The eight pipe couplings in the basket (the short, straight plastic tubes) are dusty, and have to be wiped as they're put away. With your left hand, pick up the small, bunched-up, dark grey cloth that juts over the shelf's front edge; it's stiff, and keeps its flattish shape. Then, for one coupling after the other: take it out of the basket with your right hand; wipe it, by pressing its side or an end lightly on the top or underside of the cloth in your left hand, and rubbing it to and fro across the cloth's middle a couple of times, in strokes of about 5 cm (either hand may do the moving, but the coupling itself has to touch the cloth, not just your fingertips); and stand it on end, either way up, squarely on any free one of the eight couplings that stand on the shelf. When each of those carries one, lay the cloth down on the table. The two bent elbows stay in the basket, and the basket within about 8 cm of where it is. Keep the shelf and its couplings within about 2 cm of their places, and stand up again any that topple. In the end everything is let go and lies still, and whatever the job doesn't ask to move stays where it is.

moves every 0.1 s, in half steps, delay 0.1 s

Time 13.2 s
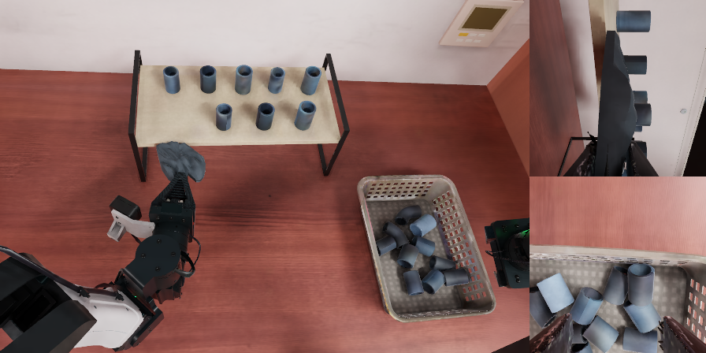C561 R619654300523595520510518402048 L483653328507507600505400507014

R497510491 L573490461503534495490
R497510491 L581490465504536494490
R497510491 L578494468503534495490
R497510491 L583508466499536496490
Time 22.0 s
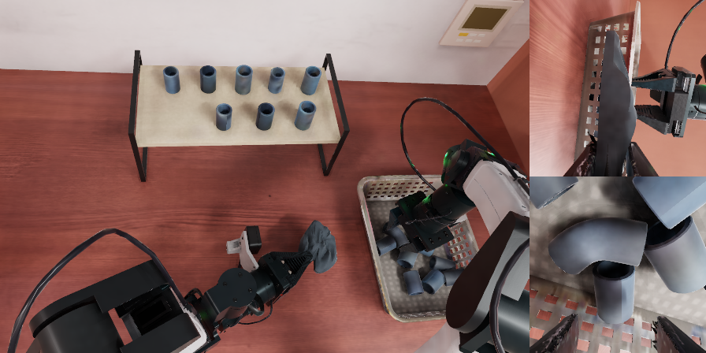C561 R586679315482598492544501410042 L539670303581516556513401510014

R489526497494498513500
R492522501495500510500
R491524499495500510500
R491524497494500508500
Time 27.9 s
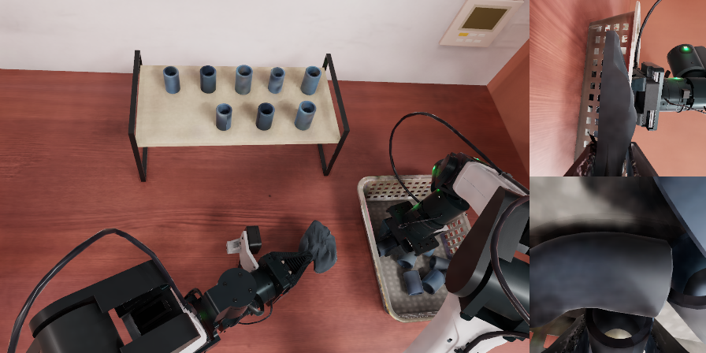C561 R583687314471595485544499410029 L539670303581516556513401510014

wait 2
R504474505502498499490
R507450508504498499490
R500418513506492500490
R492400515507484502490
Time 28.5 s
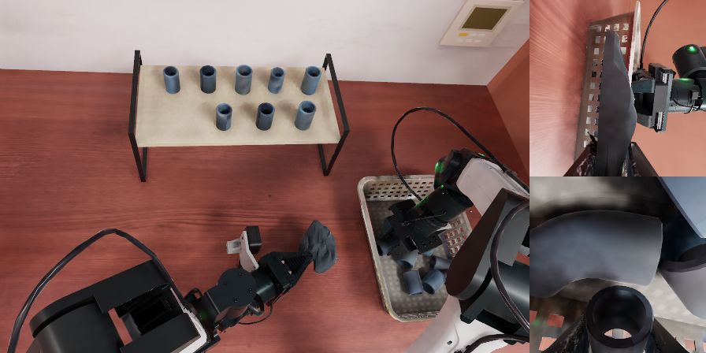C561 R583680314471594484545499411029 L539670303581516556513401510014

R466402511504474505490
R444414510504468505490
R421448503501466508490
R413474499499468509490
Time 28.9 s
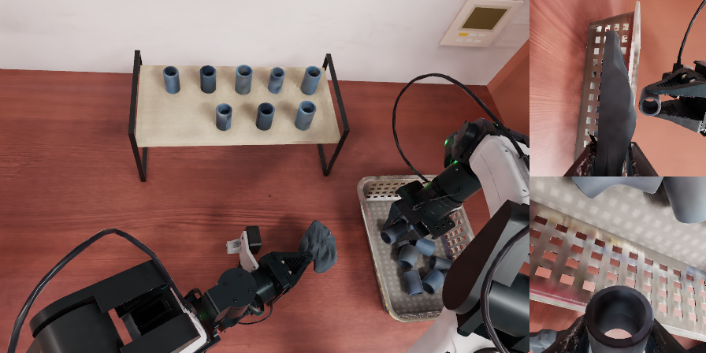C561 R576664314472594480557500418029 L539670303581516556513401510014

R414488495496472512490
R410490496496474512490
R407488499496476512490
R406486504497476511490
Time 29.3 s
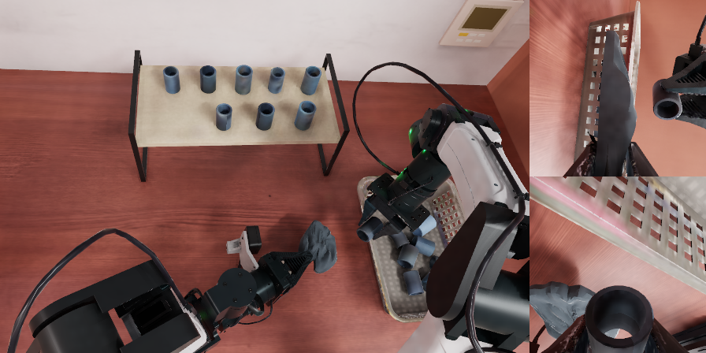C561 R562662313472592472570500428029 L539670303581516556513401510014

R413494504499480511490
R423504504499486509490
R435510501496490508490
R449512500494494506490
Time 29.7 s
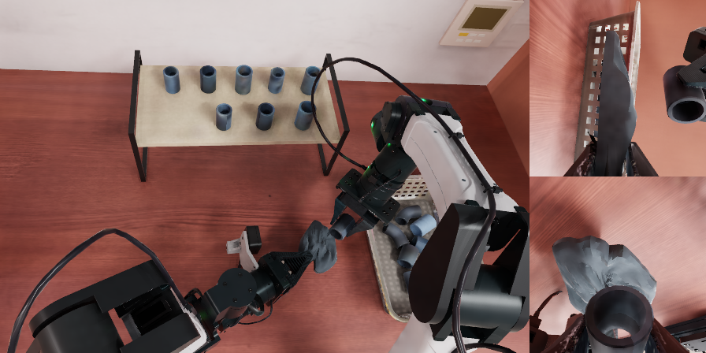C561 R551661313473591469578502437029 L539670303581516556513401510014

R462520500494500506490
R471528501495502504490
R474532498493502504490
R473534490491502503490
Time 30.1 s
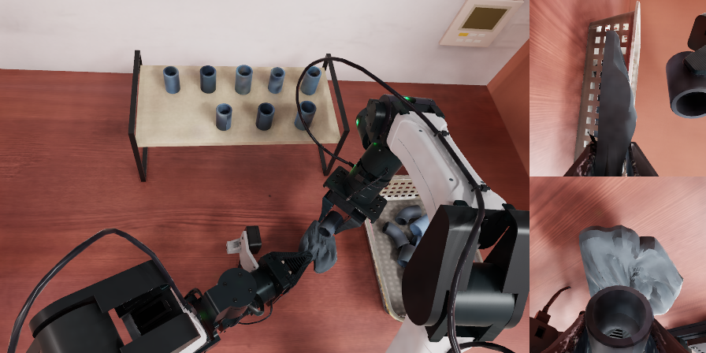C561 R547662315472592471579505439029 L539670303581516556513401510014

R475536487489502504490
R477536487489502504490
R477536487489502504490
R478534486486504503490
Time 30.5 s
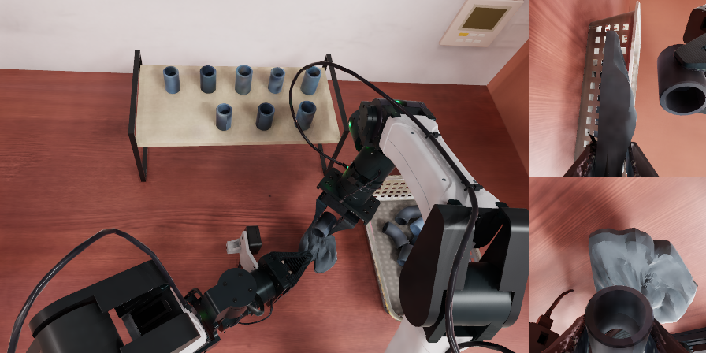C561 R545664315472592471580505440029 L539670303581516556513401510014

R482530485486504503490
R485528486486504503490
R487528487488502502490
R487526487489502504490
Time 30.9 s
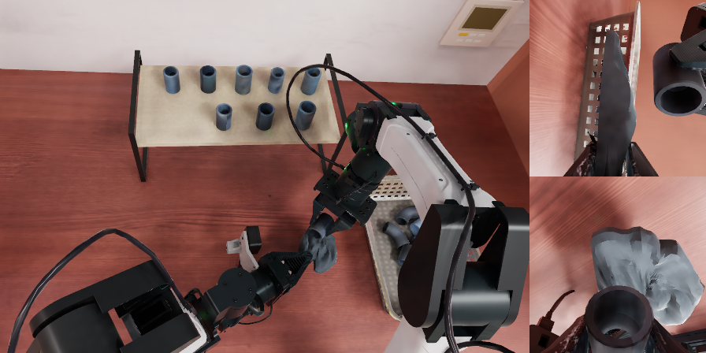C561 R544664315472592471580505440029 L539670303581516556513401510014

R489526487489502504490
R489526487488502502490
R491522491490502501490
R494516494492502503490
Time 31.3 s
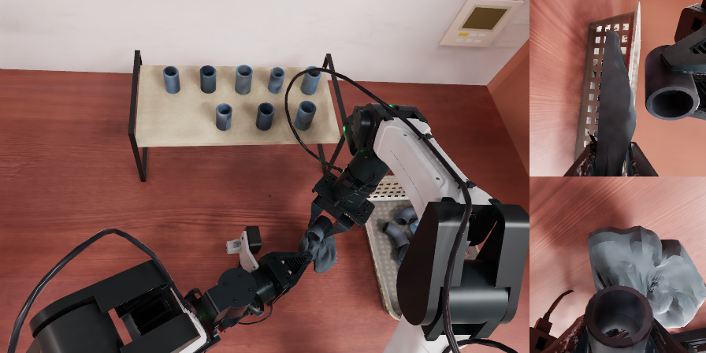C561 R543667313471590468579504439029 L539670303581516556513401510014

R497508497
hold
hold
hold
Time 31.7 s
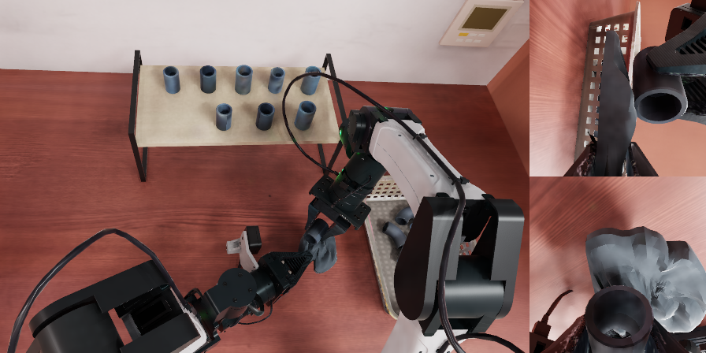C561 R542668313470590467579503439029 L539670303581516556513401510014

hold
R502504499
R502508499
R502506499
R502504499
hold
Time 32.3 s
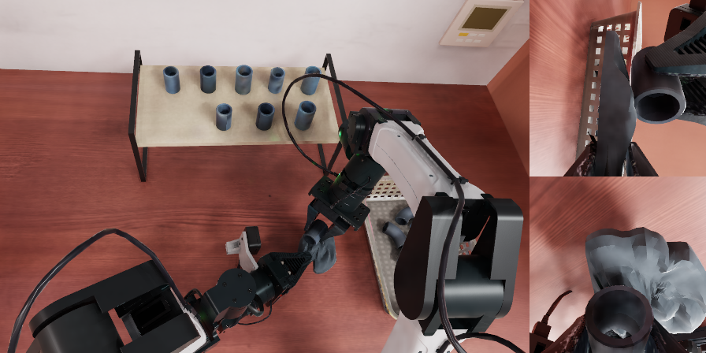C561 R542668313470589467579504439029 L539671303581517556513401510014

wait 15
L484494527501492497490
L466488551503486497490
L471488546503488497490
L454490564503482497490
R503500497 L441488581503474497490
R505500496 L439488582503472497490
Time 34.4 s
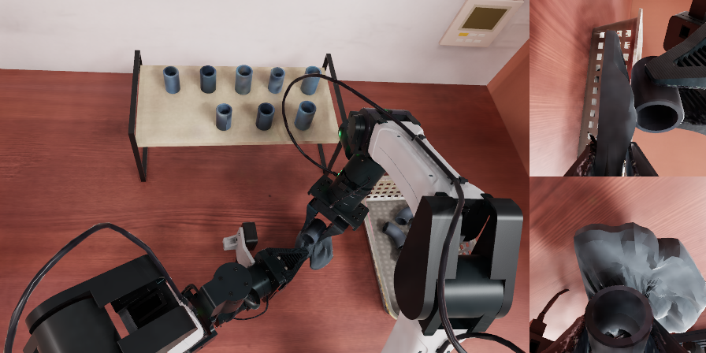C561 R541668313468589468578506438029 L536671307580517557513401511014

R506500498 L452488565505476496490
R506500498 L470488542505484496490
R506500498 L495488510503492497490
R506500498 L513490489503498497490
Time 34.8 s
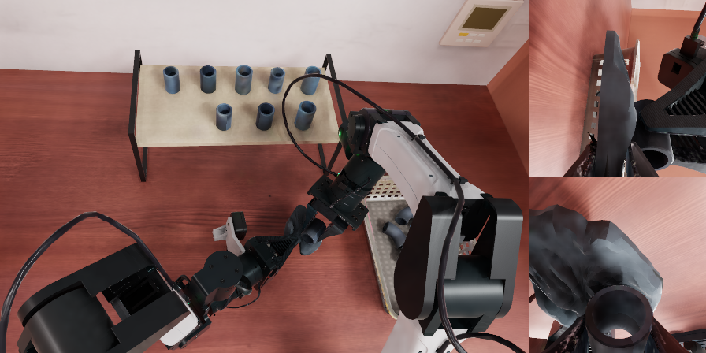C561 R541668313468589467578505438029 L533671311578517561512401511014

R506500498 L529490467503504497490
L539490453503508497490
R498500507 L547490440503514497490
R492500509 L555490425503522497490
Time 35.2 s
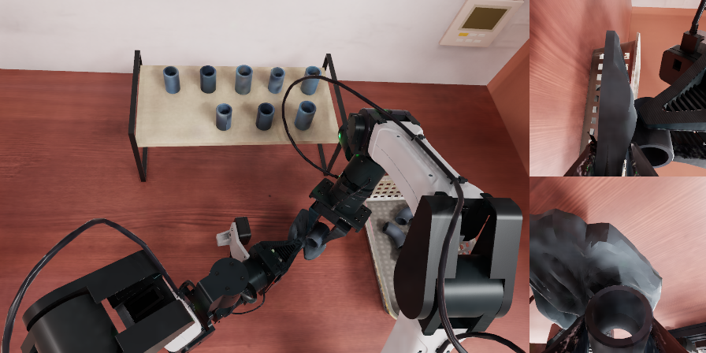C561 R543668311472589464579500439029 L535671308577517561513401511014

R491500509504502505490 L547488438503520495490
R489498510504502507490 L534488455503516495490
R487498511504502507490 L505488496503506495490
R487498511504502507490 L485488526503498495490
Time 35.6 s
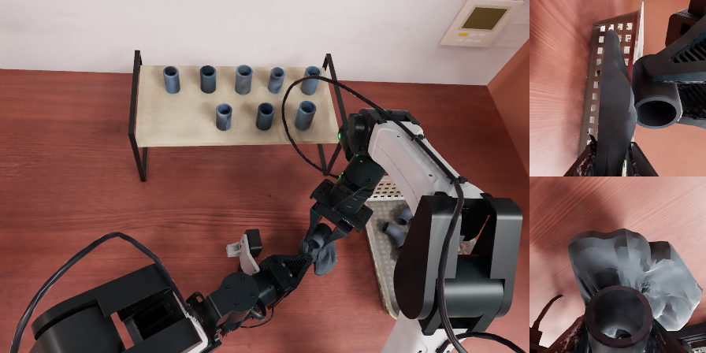C561 R544669311474590464580499440029 L540671302580517557514401510014

R488498508503502508490 L470488548503492495490
R489496506502502506490 L459488560503488495490
R496496499 L446488573503482495490
R500498494 L437488582503476497490
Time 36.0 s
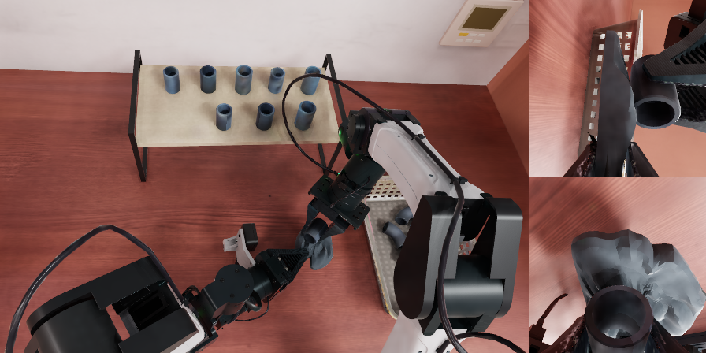C561 R541668314469590468578506438029 L537671306580517557513401511014

R503500491 L446488571503476497490
R507500489496498495490 L460488551503480497490
R508502491496498495490 L495488510503492497490
R508502491496498495490 L516488484503500497490
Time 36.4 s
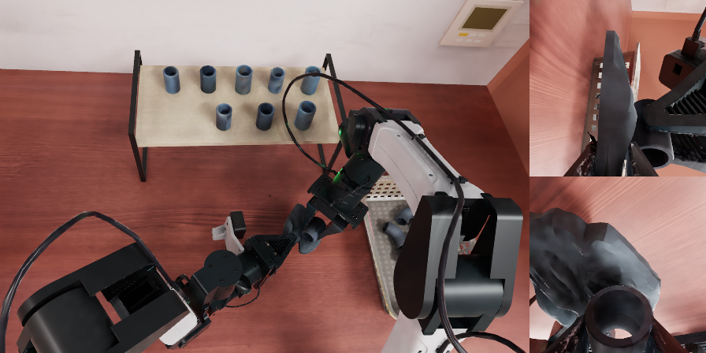C561 R541668314468589468578506438029 L533671312577517561513401511014

R506502494 L532488464503506497490
R503500497 L542488450503510497490
L550488435503516497490
R494500506 L556488422503522495490
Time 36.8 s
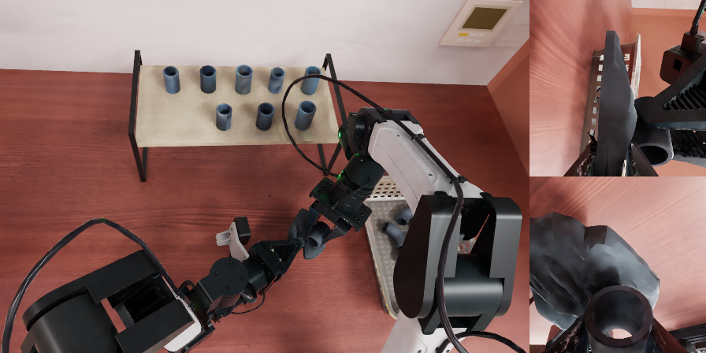C561 R543668312473589465579500439029 L535671308577517561513401511014

R492500507504502505490 L547488438503520495490
R491500505504502505490 L530488458503516495490
R491498505504502505490 L504488499503504495490
R492496507504502505490 L485488526503498495490
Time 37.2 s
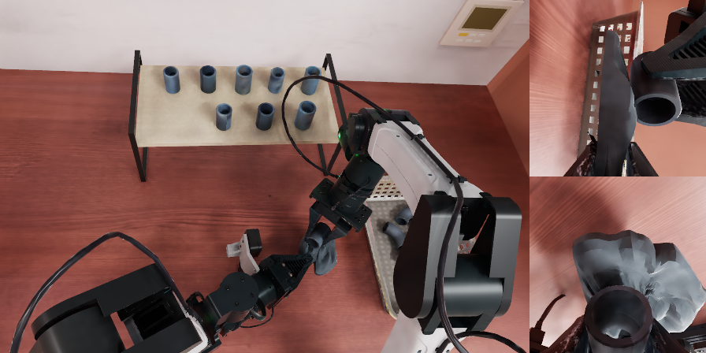C561 R543669312473590464579500439029 L540671302580517557514401510014

R492496507504502505490 L469488546503492495490
R491496505502502506490 L459488560503488495490
R496496499 L445488575503480495490
R501496496 L434486587505474496490
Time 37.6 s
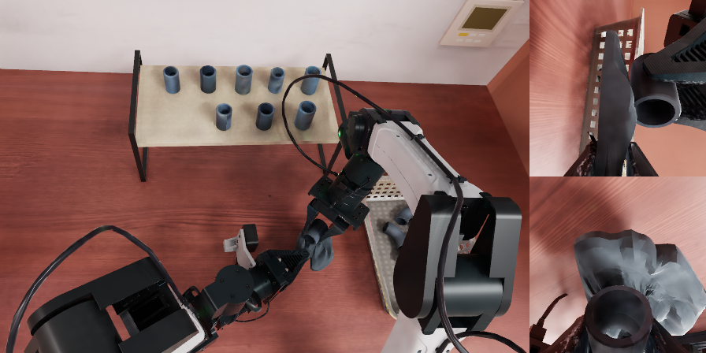C561 R542669314470590467579504438029 L538671305581517557514402511014

R506478498505494496490 L443486576505474496490
R511460501513488494490 L458486556505478496490
R506436511525480492490 L483490525503488497490
R500414525537472492490 L497496505502494499490
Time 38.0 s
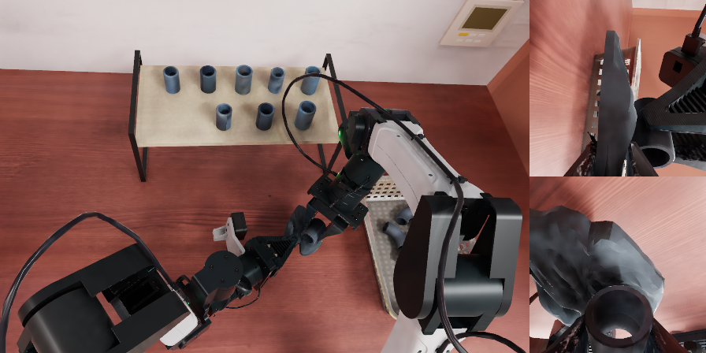C561 R541667313470590468580505440029 L533670311578516561512401510014

R485406543546466493490 L497502505501494502490
R472404556551464496490 L497504505
R465410558551464496490 L496504506499494503490
R461414559551464496490 L496504508
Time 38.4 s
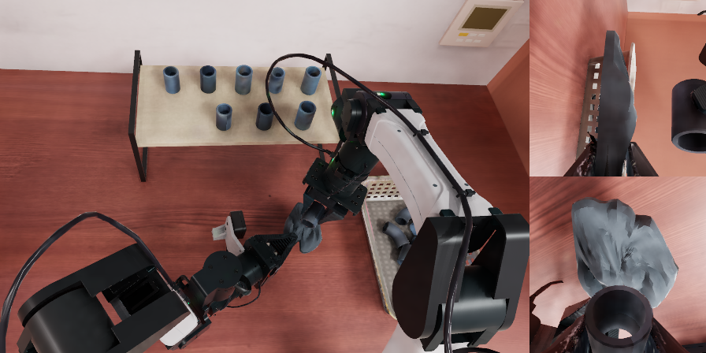C561 R537658320477596481589513456029 L533670312577515562511401510014

R460414562554464497490 L496504506
R460410564556466496490 L497502505
R460408562556466496490
R460404562555466494490
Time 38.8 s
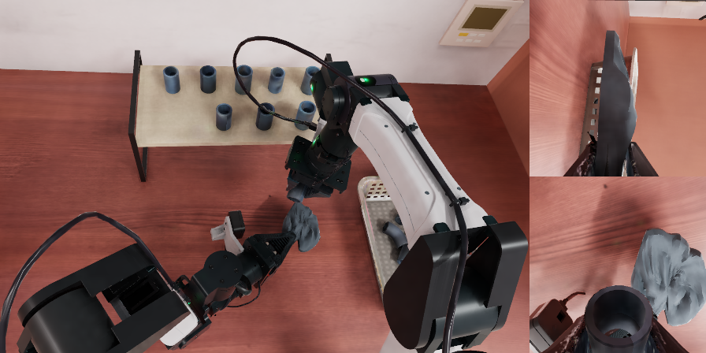C561 R529651330480598500595519476029 L532671313575516564512401511014

R457404561555466494490
R456406563555468494490
R456414563555468494490
R454420566553470495490
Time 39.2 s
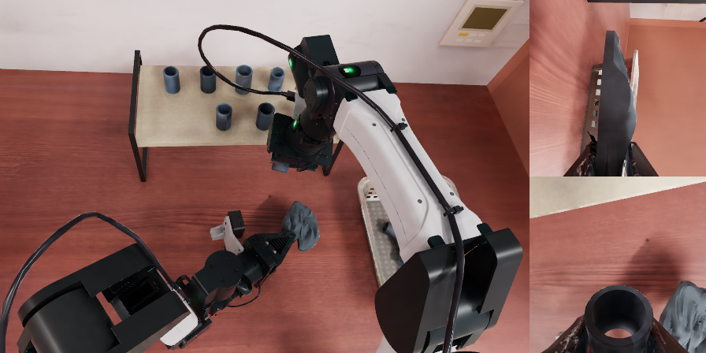C561 R521644341481596522598521497029 L532671313575516564512401511014

R452430565552470493490
R451436567552470493490
R468450542535478492490
R470458542533480491490
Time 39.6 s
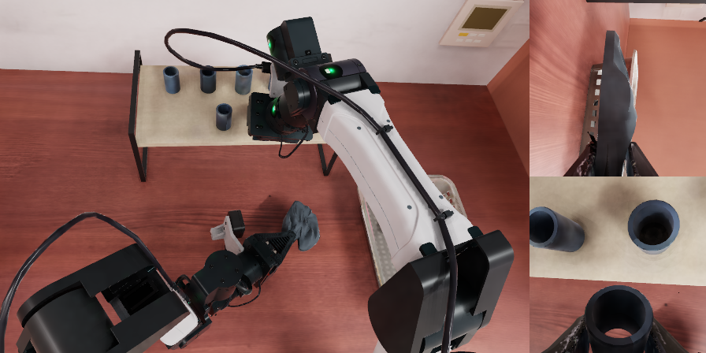C561 R513638351478589540597518514029 L532670313575516564512401511014

R461460555540480493490
R467464547534482493490
R468474536527482491490
R467478540529484492490
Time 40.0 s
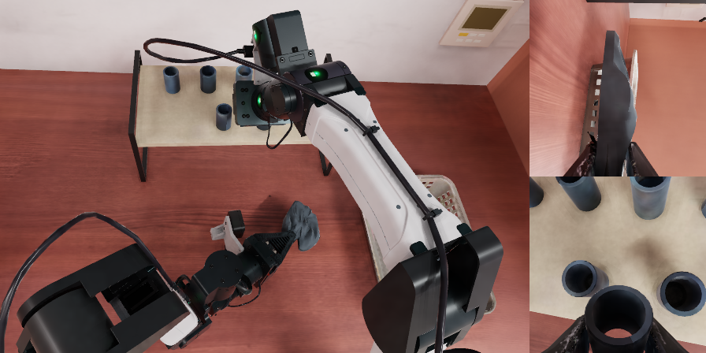C561 R506635359475580554596513526029 L532670313575516564512401511014

R464476544530484494490
R478480522519488494490
R485488518515490493490
R484484522517492494490
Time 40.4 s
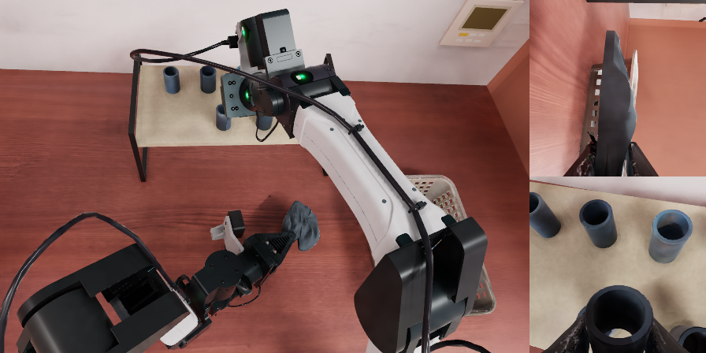C561 R502633365472573562594508533029 L532670313575516564512401511014

R482484521517492494490
R484488514513492494490
R487490513511492494490
R489488512511494494490
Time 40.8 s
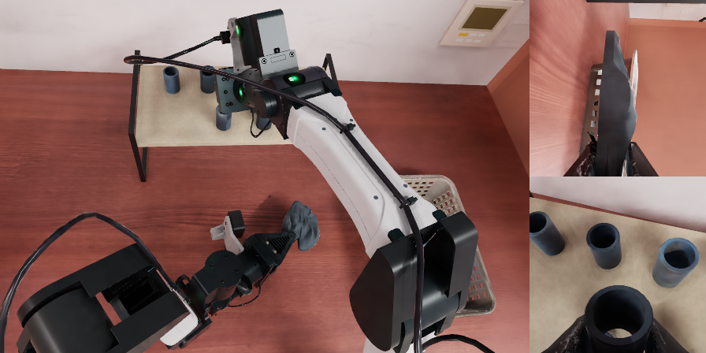C561 R499632369470569566593505537029 L532670313575516564512401511014

R487484513511494496490
R487482513511494496490
R489484510511494496490
R494482506509496497490
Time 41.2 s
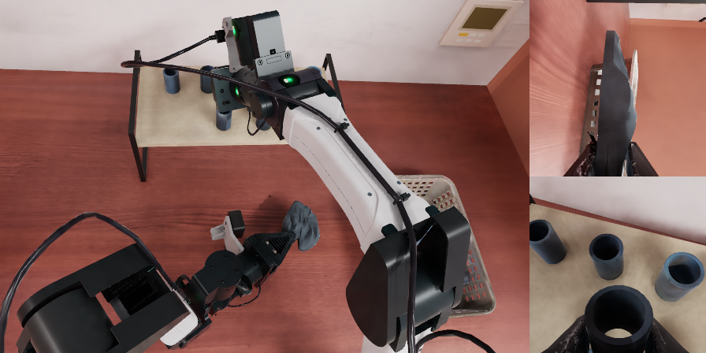C561 R497632371470566568592502539029 L532670313575516564512401511014

R496484501506496498490
R497486499
R497486499
R497486499
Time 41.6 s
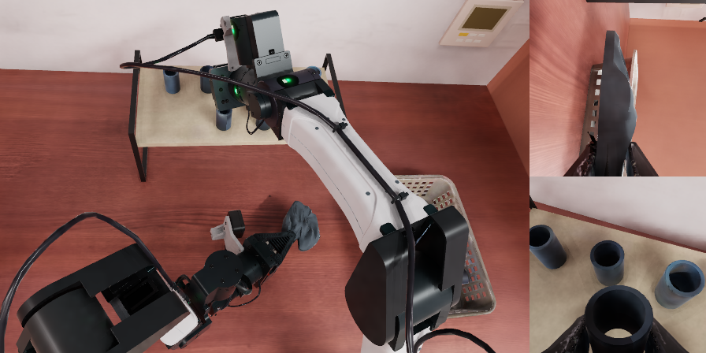C561 R497632371469566569592501539029 L532670313575516564512401511014

R497486499
R497486499
R498486501
R498486501
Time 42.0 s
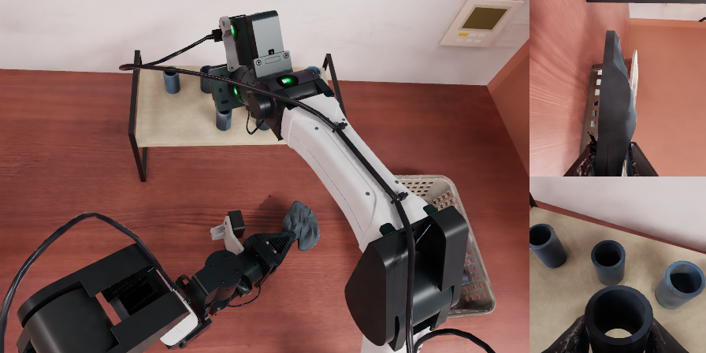C561 R497632371469566569591500540029 L532670313575516564512401511014

R500486500
R498486501
R499488503
R500490500
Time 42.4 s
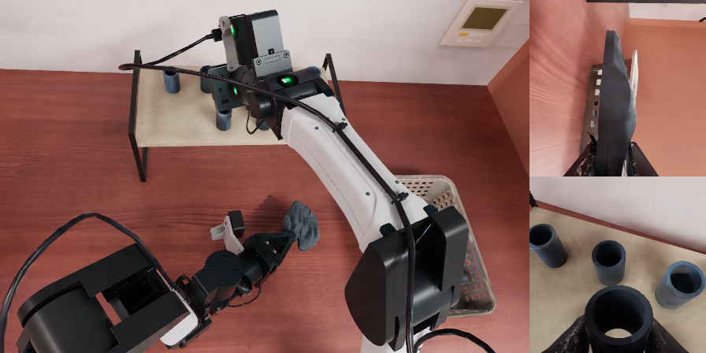C561 R497631371469565569591500541029 L532670313575516564512401511014

R500494500
R500496500
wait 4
R492496513509504503490
R484494527516506505490
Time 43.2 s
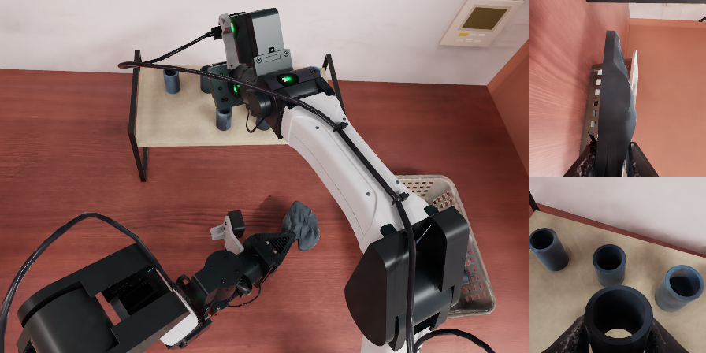C561 R496630372469564570591500541029 L532670313575516564512401511014

R475500544526512508490
R471520552528516509490
R472548556523520507490
R477576552514522504490
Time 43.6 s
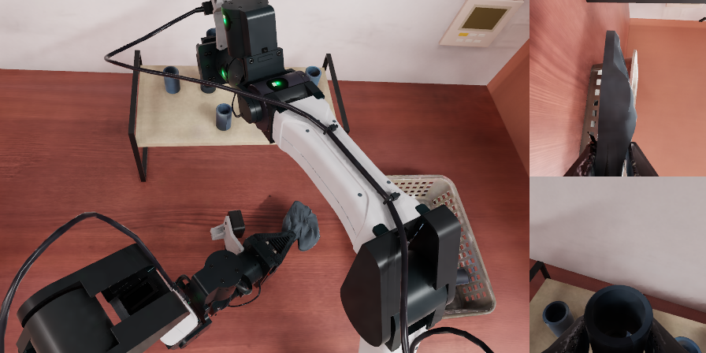C561 R489619381466539586593499537029 L532670313575516564512401511014

R487580542507520502490
R501582523499514498490
R510580511493510498490
R510580505491508497490
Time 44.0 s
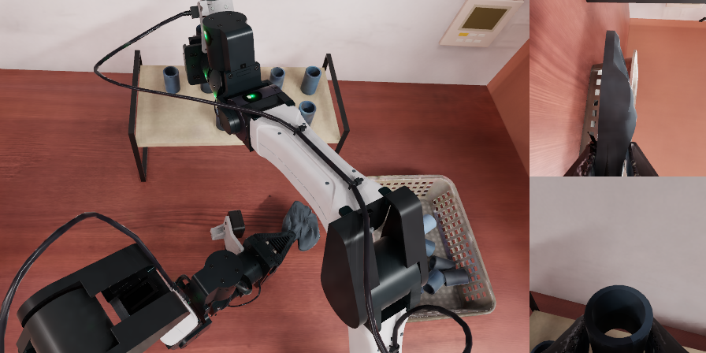C561 R486624386471532590595498531029 L532670313575516564512401511014

R508582504491506497490
R508582504491506497490
R507582502489504497490
R507578502489504497490
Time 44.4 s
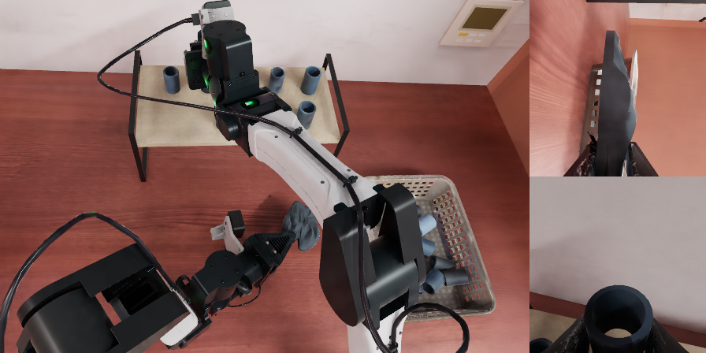C561 R486627386472532590595498530029 L532670313575516564512401511014

R507576502489504497490
R507574502491504497490
R507570502491504497490
R508566499489504497490
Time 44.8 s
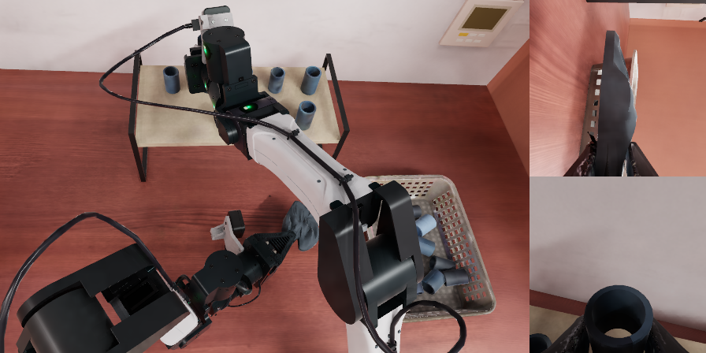C561 R486630387472532590595499530029 L532670313575516564512401511014

R508562499489504497490
R508558499491504497490
R508558499491504497490
R508558499491504497490
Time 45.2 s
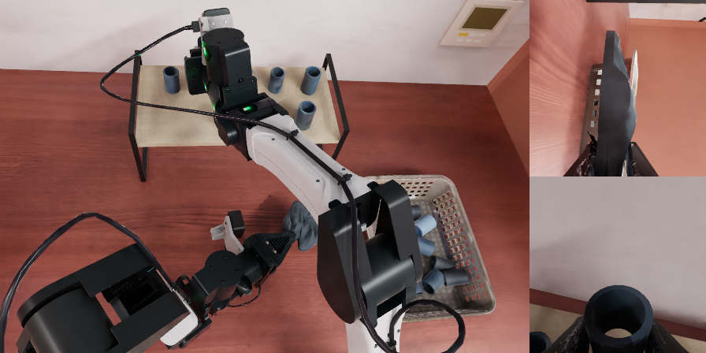C561 R486631387472533590595499530029 L532670313575516564512401511014

R506548500491504497490
R504530501496502499490
R504510501
hold
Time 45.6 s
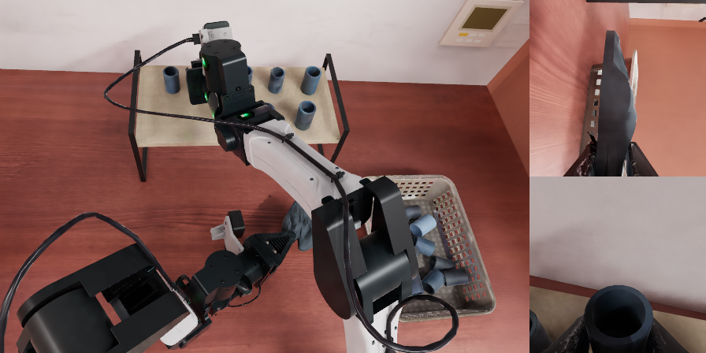C561 R487638386473536589596499529029 L532670313575516564512401511014

R503496501
R503496501
R503496501
R503496501
R501496502
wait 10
R500504500
R500510500
R499512498
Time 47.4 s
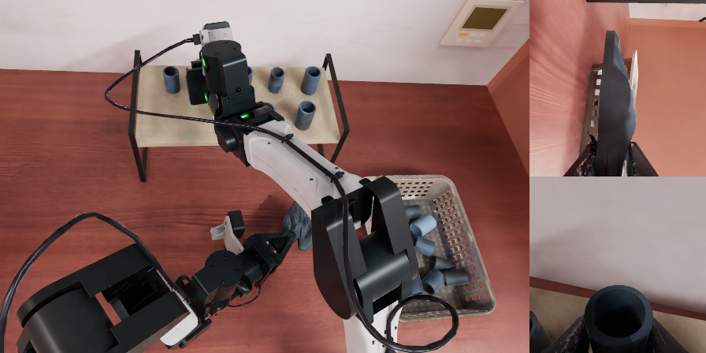C561 R487637387473535590596499529029 L532670313575516564512401511014

R499518496
R501520496495500497515
R501520497495500497515
R503520497495500497512
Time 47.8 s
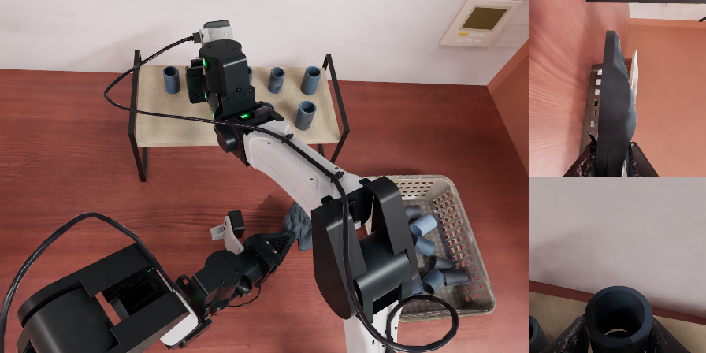C561 R487636387473534590596499529042 L532670313575516564512401511014

R501518497
R501518496
R501518497
R502468499505500503500
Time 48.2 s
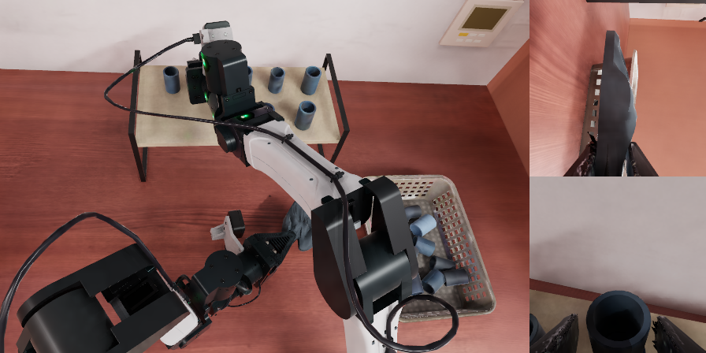C561 R487637387473535590596499529042 L532670313575516564512401511014

R500418500513500506500
R509418476505502503500
R516418454500506500500
R537402441499510498500
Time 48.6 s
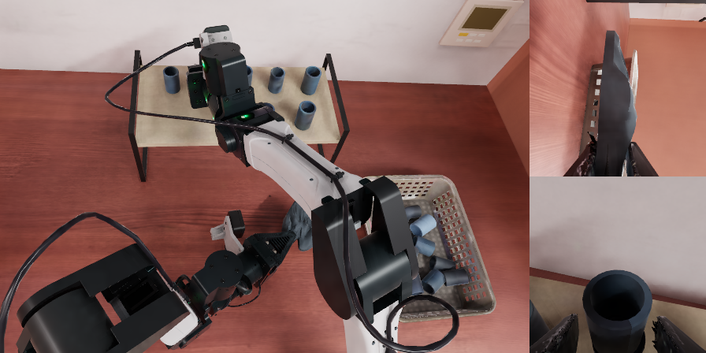C561 R488640384475542587596497529042 L532670313575516564512401511014

R549396431499512498500
R546406441500512500500
R554428448500514500500
R566450453495514497500
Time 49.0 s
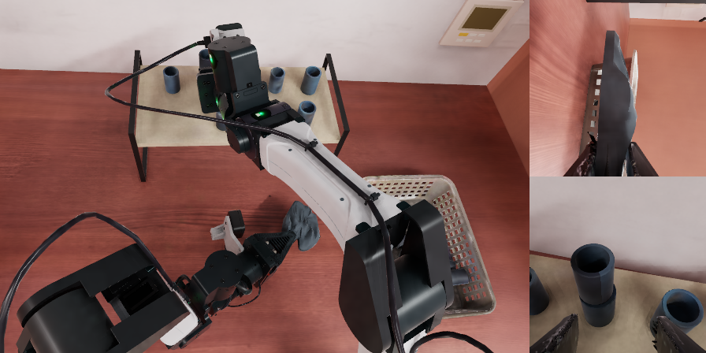C561 R495632375481548586597495525042 L532670313575516564512401511014

R580462454492516496500
R562452471500512500500
R571448472501514502500
R578456463496516499500
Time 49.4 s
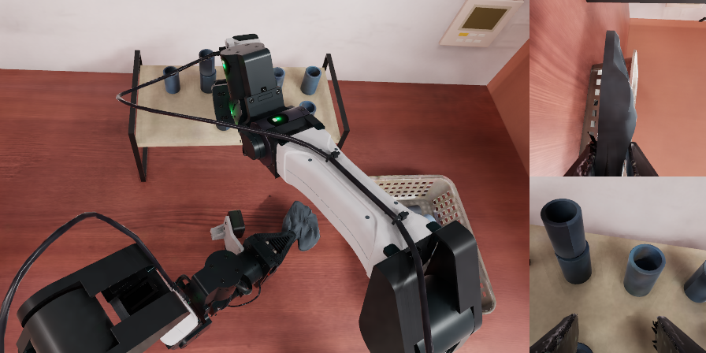C561 R504634368487557581598492521042 L532670313575516564512401511014

R587462456493516498500
R589458458494516500500
R589460458494516502500
R587462456494516502500
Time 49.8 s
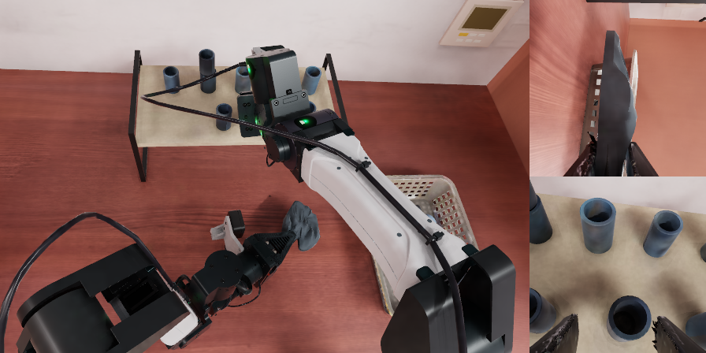C561 R518635360496566575598490514042 L532670313575516564512401511014

R584466455493514504500
R580468456491514505500
R580470456492512507500
R552468472498508507500
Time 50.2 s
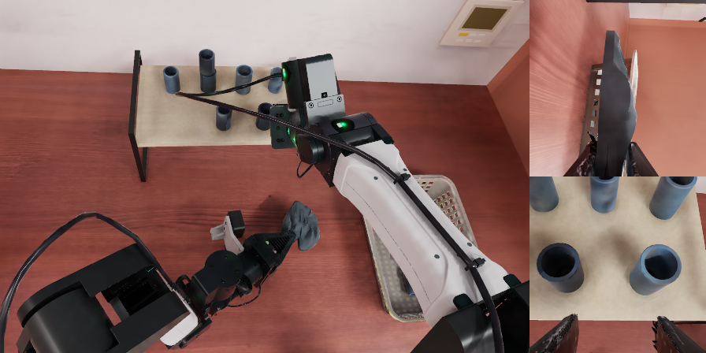C561 R532636353503574567599489507042 L532670313575516564512401511014

R551474470498508507500
R558482464494508508500
R573488454491512509500
R553476470499508509500
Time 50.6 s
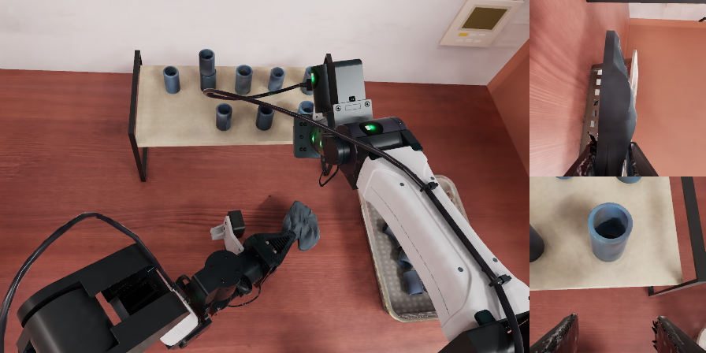C561 R540638348506579562600491503042 L532670313575516564512401511014

R549478469499506509500
R553486463495506510500
R570494456492510509500
R547484472498506507500
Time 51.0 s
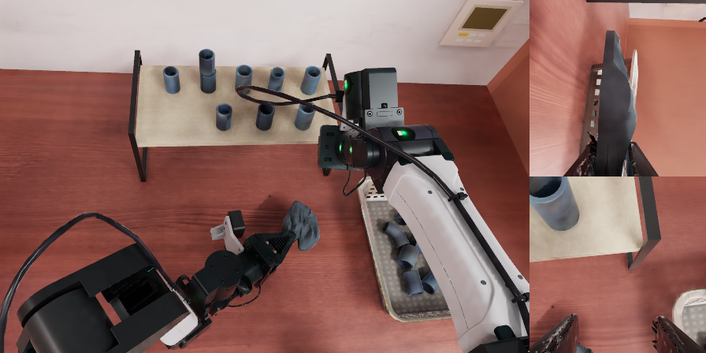C561 R552640342508584554600494494042 L532670313575516564512401511014

R545486470498504507500
R552490466497504509500
R570494456493508511500
R547486470498502507500
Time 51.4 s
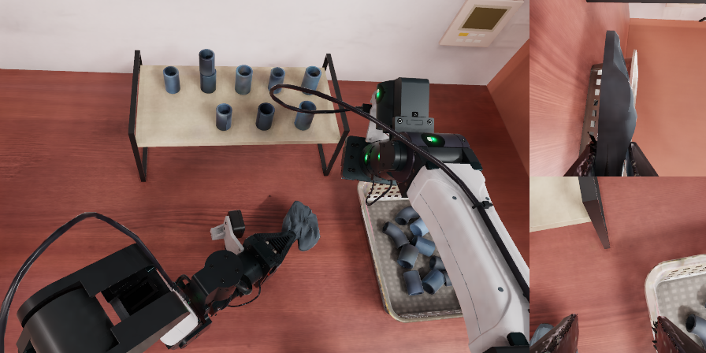C561 R562643337508588547599497488042 L532670313575516564512401511014

R541488472499502509500
R547492465497502511500
R566498457494506513500
R543488471501502508500
